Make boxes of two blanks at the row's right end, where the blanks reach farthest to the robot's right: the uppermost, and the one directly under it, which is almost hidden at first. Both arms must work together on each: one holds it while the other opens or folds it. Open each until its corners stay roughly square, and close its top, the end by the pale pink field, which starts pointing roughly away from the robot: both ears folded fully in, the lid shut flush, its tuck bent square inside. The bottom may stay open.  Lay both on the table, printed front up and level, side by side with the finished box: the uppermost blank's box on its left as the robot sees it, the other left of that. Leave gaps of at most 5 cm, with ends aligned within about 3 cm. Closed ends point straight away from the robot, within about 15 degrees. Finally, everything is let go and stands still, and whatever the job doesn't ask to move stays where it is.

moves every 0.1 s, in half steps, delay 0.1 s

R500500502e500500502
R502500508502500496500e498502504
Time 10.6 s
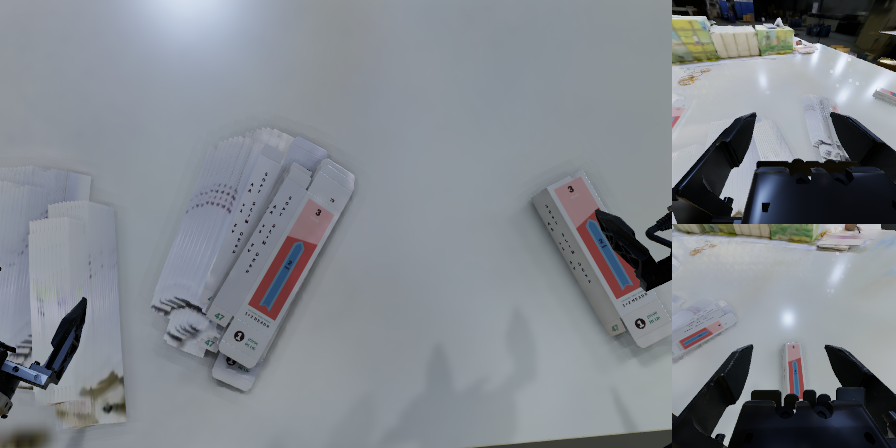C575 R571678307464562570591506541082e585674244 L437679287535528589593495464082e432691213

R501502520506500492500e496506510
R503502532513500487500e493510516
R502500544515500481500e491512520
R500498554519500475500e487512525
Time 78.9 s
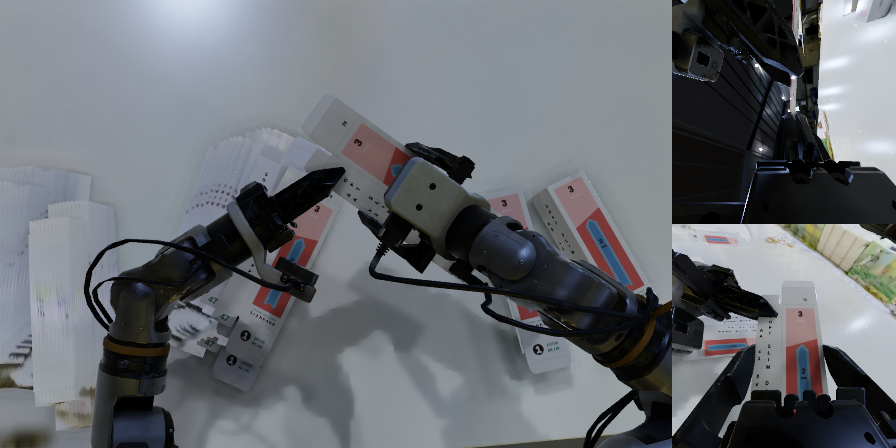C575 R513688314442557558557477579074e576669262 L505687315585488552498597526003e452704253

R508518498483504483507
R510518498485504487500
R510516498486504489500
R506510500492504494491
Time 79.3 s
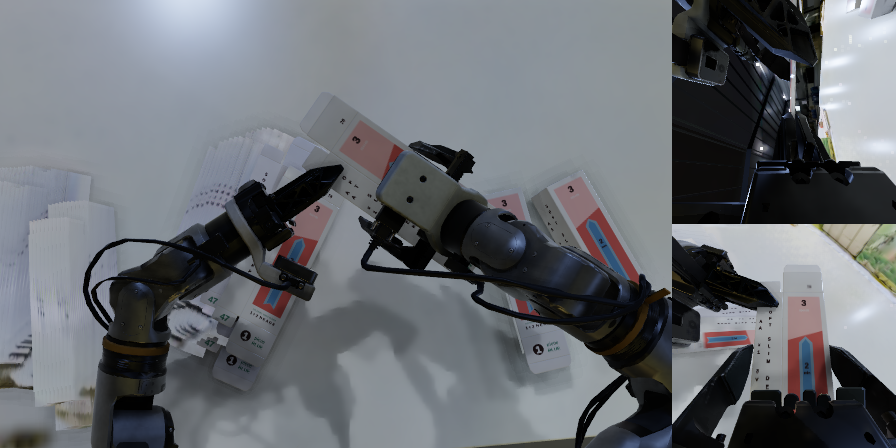C575 R514691314448566554556479580081e574667265 L505686315584487552499597526003e452704253

R502504500496502496491
R502502500498502498485
R500502498498500500489
R500502498498500500490
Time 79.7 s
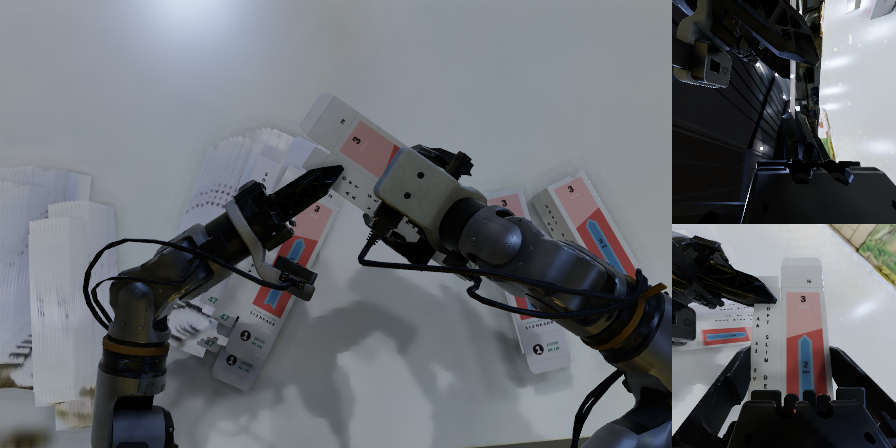C575 R515691314450568554557479580074e573667266 L505686315584487552499597526003e452704253

R500500500498500500491
R500500500498500500491
hold
hold
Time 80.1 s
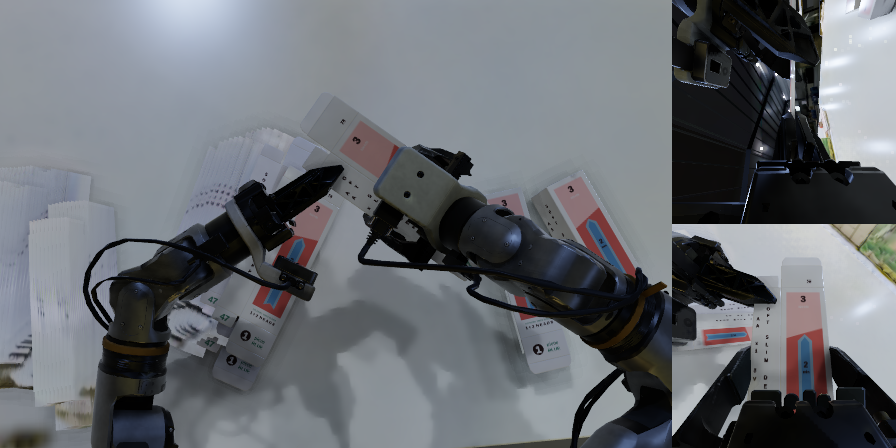C575 R515691314450568553557479580074e573667266 L505687315584487552499597526003e452704253

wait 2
L500500498500500500520
L500500500500500500520
L500500498500500500513
hold
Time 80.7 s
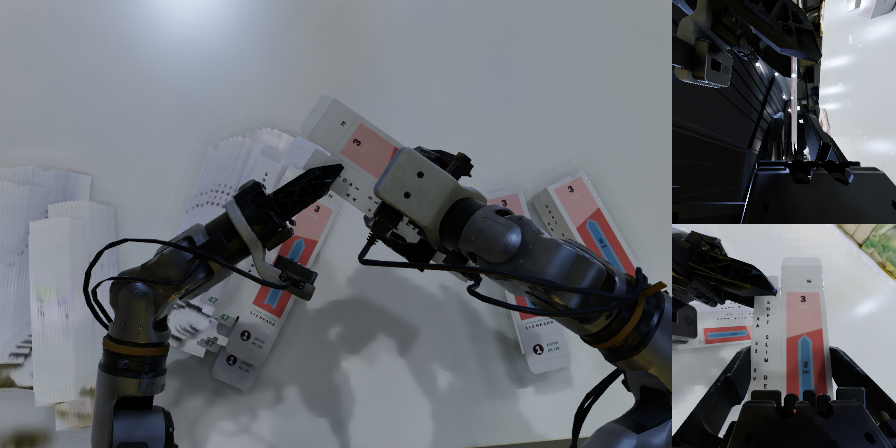C575 R515692314450569552557480580074e573667266 L505686315584487552499597526021e452704253

hold
hold
hold
L490498510498488496500
L481496519498476492500
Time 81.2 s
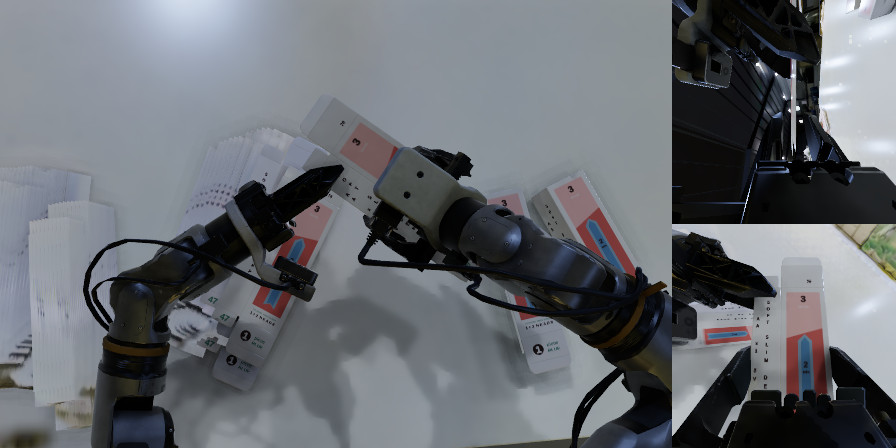C575 R515692314450569553557480580074e573666266 L505687315584487553499597526022e452705253

L471490527500466490500
L469488529502462492500
L469488531502462492500
L469488531500462492500
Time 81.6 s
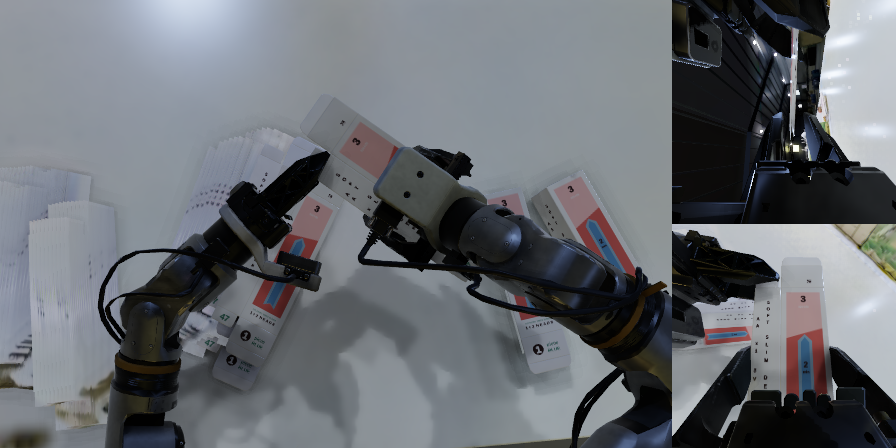C575 R515692314450569553557480580074e573666266 L501686319572483567500597525022e455708250

L478488537500470494500
L488488540500478498500
L498492538500486500500
L501498522500492500479
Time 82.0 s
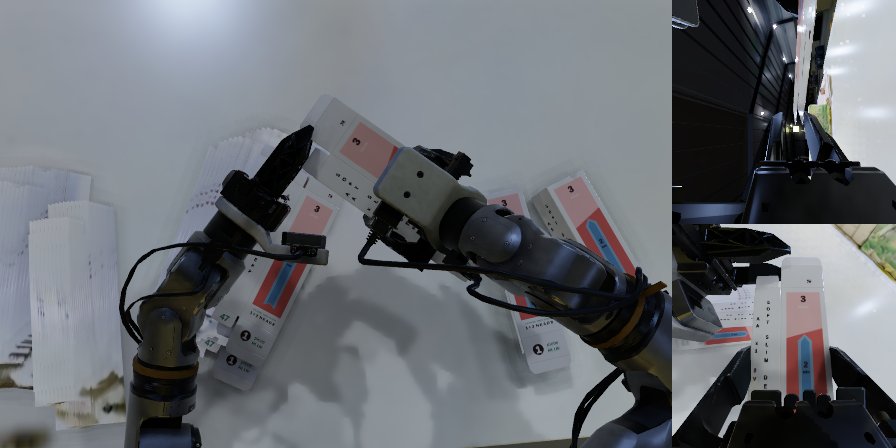C575 R515692314450569553557480580074e573666266 L498683325560480578500597525022e459709249

L506502508500498502479
L506500502502500502491
L506500500
L506500500
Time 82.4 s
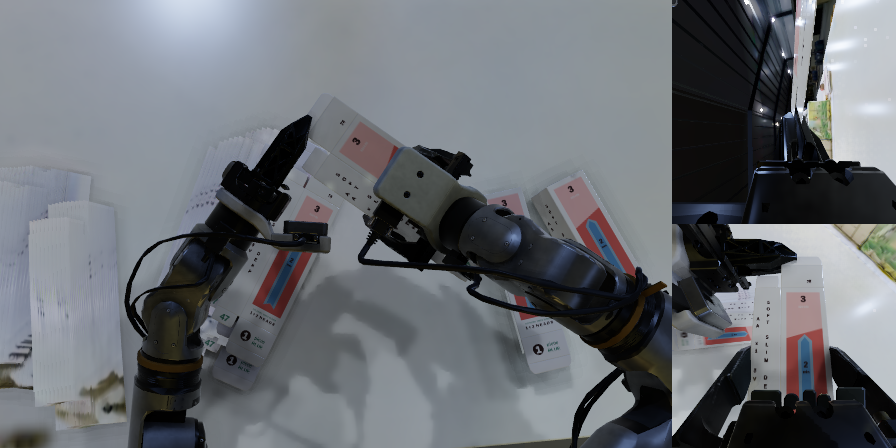C575 R515692314450569553557480580074e573666266 L497683327558480579500597524002e460709251

L506498500
L506496498494500506499
L504494498485498511499
L504492496481498513500
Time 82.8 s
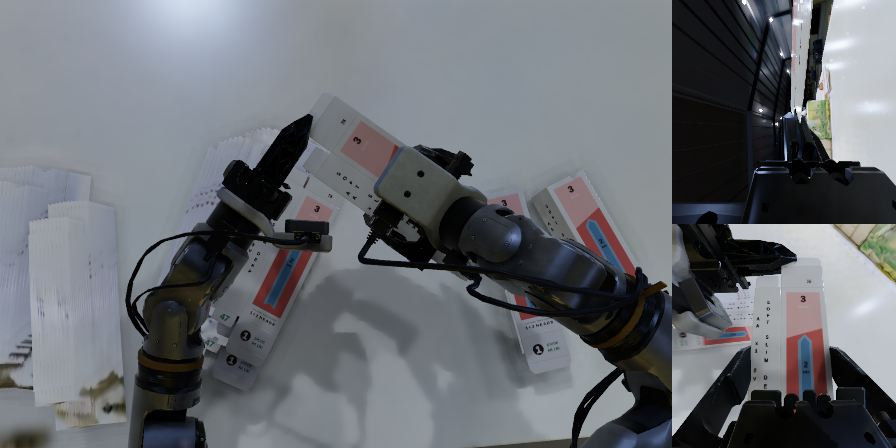C575 R515692314450569553557480580074e573666266 L498683327557483580497597522002e460709251

L502494496479498515500
L500496496479498513500
L498496494479498513500
L498494494479498513500
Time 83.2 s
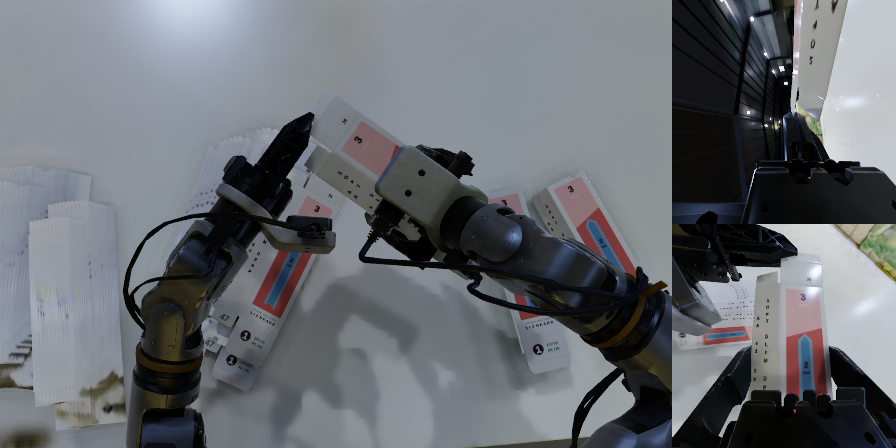C575 R515692314451569553557480579073e573666266 L498682327557496582490599512002e459708253

R498500500500500500488 L498494494481498513499
L500494494481498511499
R500500500500500500488 L500494494484498509499
R500500500500500500486 L500492494486498509500
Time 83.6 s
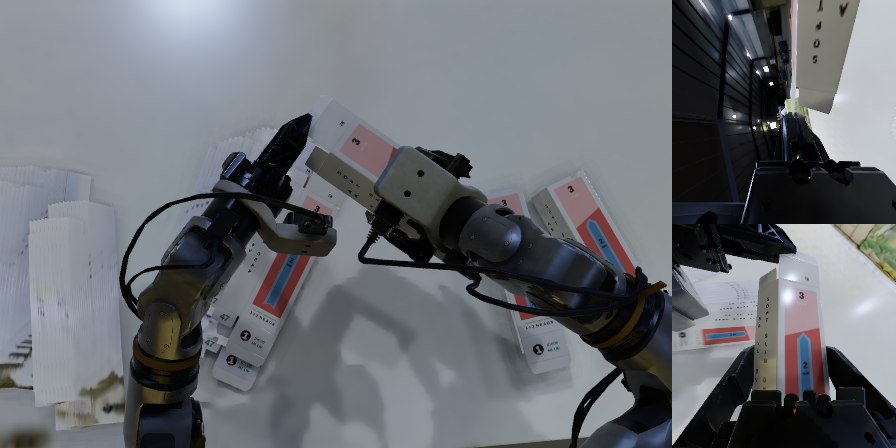C575 R515692314451569553557479579067e573666266 L497682327554512583480598498002e459705256

R500500500500500500488 L500494494486498509500
R500502498500498500487 L500492494486498509499
R498502498500498500492 L500496496486498509500
R498502498500498502492 L498500496484498509500
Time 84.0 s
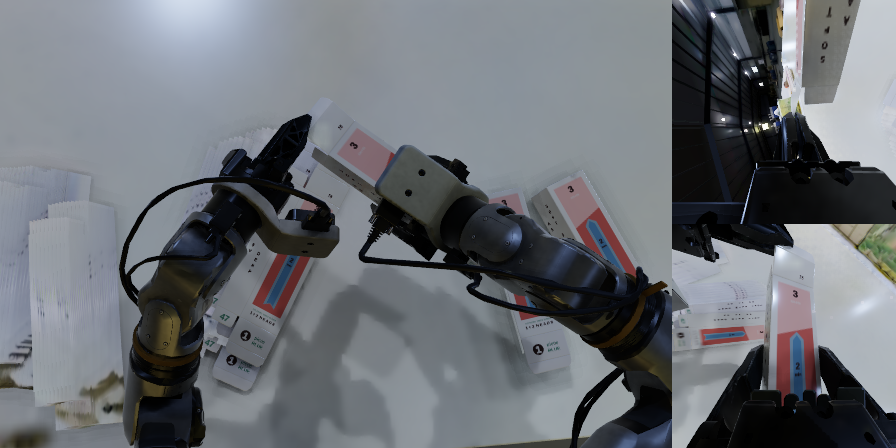C575 R515691314451569554558479579053e573666266 L497680326552522582475596490002e459703259

R498502498500498500494 L496502498484498509499
R500500500500500500489 L496506496484498509500
R502500500502500498489 L494508496483496511500
R502500502502502498488 L494510498488496507499
